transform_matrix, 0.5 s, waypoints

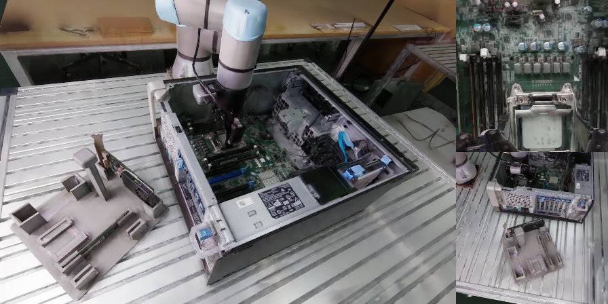R 336 -33 48, 1 0 -100, -100 0 -1, 68. Camera 721 -273 495, -55 38 -74, 42 90 15
matrix: -0.003 -1.000 0.005 0.336 -1.000 0.003 -0.002 -0.033 0.002 -0.005 -1.000 0.048; gripper: 0.068

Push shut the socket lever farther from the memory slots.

matrix: -0.002 -1.000 0.002 0.335 -1.000 0.002 -0.001 -0.034 0.001 -0.002 -1.000 0.040; gripper: 0.067
